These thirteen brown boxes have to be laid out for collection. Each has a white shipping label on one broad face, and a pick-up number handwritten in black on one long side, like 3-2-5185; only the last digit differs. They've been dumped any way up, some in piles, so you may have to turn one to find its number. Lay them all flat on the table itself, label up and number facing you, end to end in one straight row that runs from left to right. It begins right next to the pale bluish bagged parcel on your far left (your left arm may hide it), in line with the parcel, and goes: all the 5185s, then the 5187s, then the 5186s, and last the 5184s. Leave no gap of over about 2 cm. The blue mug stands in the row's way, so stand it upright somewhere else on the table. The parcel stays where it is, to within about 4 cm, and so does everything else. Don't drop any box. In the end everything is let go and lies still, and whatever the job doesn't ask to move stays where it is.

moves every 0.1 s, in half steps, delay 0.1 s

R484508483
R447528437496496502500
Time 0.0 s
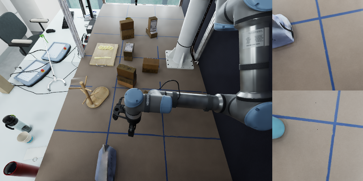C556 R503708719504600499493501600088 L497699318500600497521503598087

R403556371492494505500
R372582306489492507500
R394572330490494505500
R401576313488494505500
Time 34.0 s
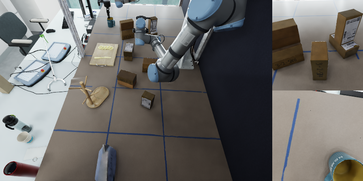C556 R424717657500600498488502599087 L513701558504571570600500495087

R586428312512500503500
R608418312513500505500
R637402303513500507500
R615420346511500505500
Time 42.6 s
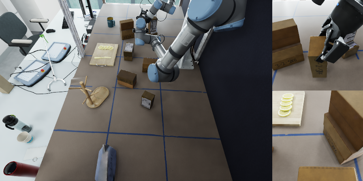C556 R512717595450587505508499600084 L513701558504571570600500495087

R483466610533490485490
R483452654544486477490
R491436692551484469490
R504420719554484460490
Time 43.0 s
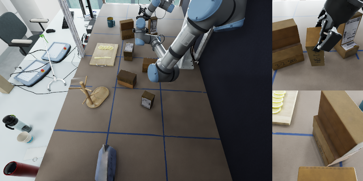C556 R510713609456588515503484599084 L513701558504571570600500495087

R524406735554484454490
R544396739549486449490
R542418683536490458490
R558416673530492457490
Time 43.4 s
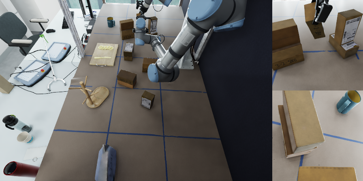C556 R511703633469590531493465594084 L513701558504571570600500495087

R570416660524494455490
R582414655519496454490
R587416642516498456490
R580428617510500461490
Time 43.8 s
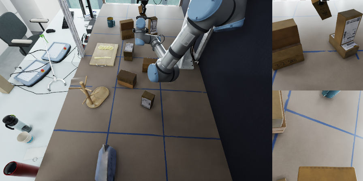C556 R520691656487590541482457588084 L513701558504571570600500495087

R565446584505500471490
R544464554502500482490
R527480531501500490490
R514490517
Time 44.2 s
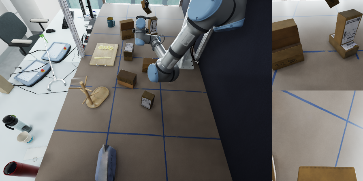C556 R527685665497590543477457587084 L513701558504571570600500495087

R507496507
R504498504
hold
R496504504502500498490
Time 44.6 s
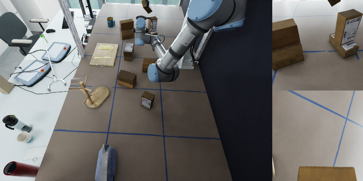C556 R528684666498590543477457587084 L513701558504571570600500495087

R485514512504496498490
R464528524506490495490
R442546538509482493490
R417564557513474489490
R395582579517468486490
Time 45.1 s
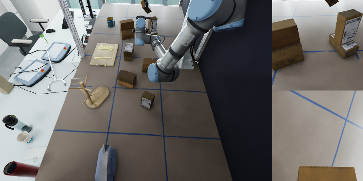C556 R524688670498589546471456585084 L513701558504571570600500495087

R377598601522462482490
R366610624526458477490
R356618647527454471490
R354624671531450467490
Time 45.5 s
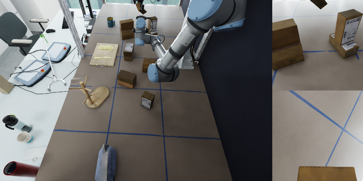C556 R509700682497584553454451574084 L513701558504571570600500495087

R389596638523462474490
R393596653525460469490
R397596671527460467490
R396604701530456459490
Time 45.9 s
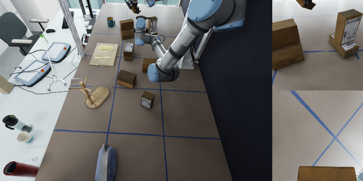C556 R495713701497579562436451559084 L513701558504571570600500495087

R398606727532452455490
R426582682524462463490
R437576691524464459490
R448572700526464457490
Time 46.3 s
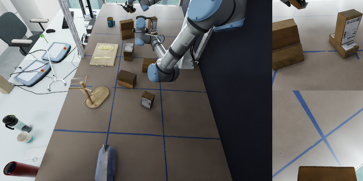C556 R484724725498571570419458540084 L513701558504571570600500495087

R458570717527464451490
R469566730529464447490
R483560729527464447490
R496550720525468447490
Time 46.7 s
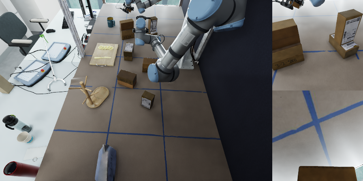C556 R479733751500563578407472523084 L513701558504571570600500495087

R506540700523472449490
R514532678519476454490
R517524651516480460490
R518516619513484469490
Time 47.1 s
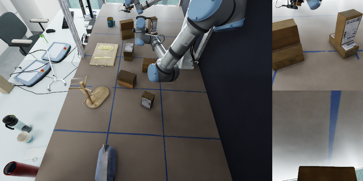C556 R479737773503556583401488511084 L513701558504571570600500495087

R515510585510488477490
R509506553507494485490
R505504530503496492490
R500502516
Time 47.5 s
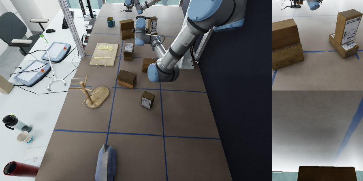C556 R482739785505552585400500506084 L513701558504571570600500495087

R499500508
R498500504
hold
hold
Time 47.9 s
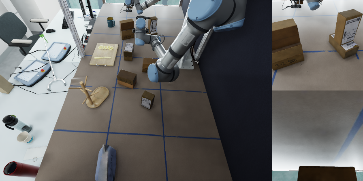C556 R482739786505552586400500505084 L513701558504571570600500495087

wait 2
R498512498
R500524498
R500532498
R500536498
R500536498
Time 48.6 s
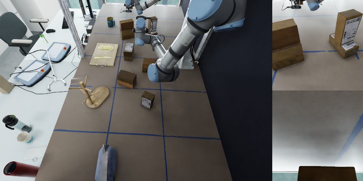C556 R481741786505551586400500505084 L513701558504571570600500495087

R502532498
R502528498
R502522498
R502516498
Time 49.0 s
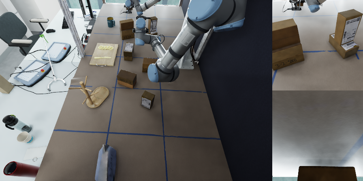C556 R481745786504551586400500505084 L513701558504571570600500495087

R502510498500500500514
R502506496
R500502496
R500500496
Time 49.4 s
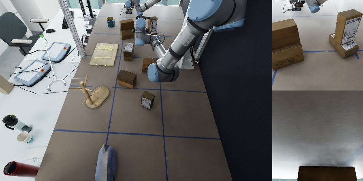C556 R482746786504551586400500505084 L513701558504571570600500495087

R499494486
R500488476
R499482468
R500478464
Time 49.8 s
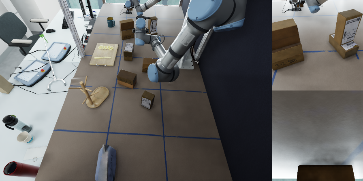C556 R481745785504551586400500505088 L513701558504571570600500495087

R500476460
R500474458
R500476460
R501470466
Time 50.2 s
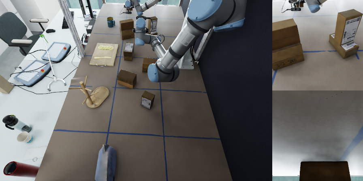C556 R481742779504551586400500505088 L513701558504571570600500495087

R501466470
R502460476
R500466482
R501474490
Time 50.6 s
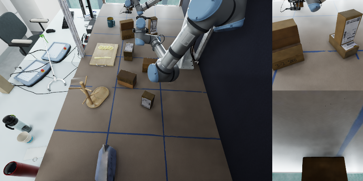C556 R481738776504551586400500505088 L513701558504571570600500495087

R502484496
R502490500
R502494500
hold
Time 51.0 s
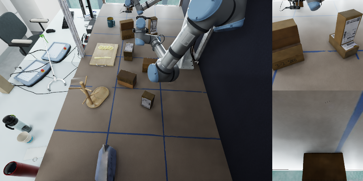C556 R481737775504551586400500505088 L513701558504571570600500495087

hold
hold
hold
hold
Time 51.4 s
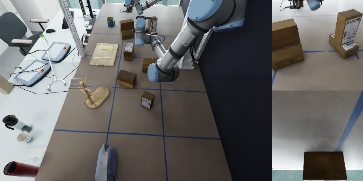C556 R481736775504551586400500505088 L513701558504571570600500495087

L489504491494500499500
L463510468481498490500
L427514433464494480500
L395506400451490469500
L379494375443484457500
L383478371445480455500
